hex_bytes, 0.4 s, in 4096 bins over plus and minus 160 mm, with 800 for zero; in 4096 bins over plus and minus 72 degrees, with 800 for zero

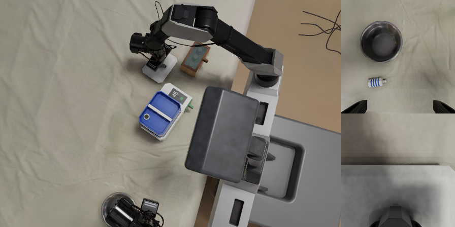R -45 1019 400, 2 100 0, 56 -1 83, 26. L -77 813 -173, -8 100 2, 28 0 96, 67. Camera 1062, 0 98 18, 100 0 0

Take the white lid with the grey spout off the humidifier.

82F7EB85A8108147FE8798008008008008008004C0
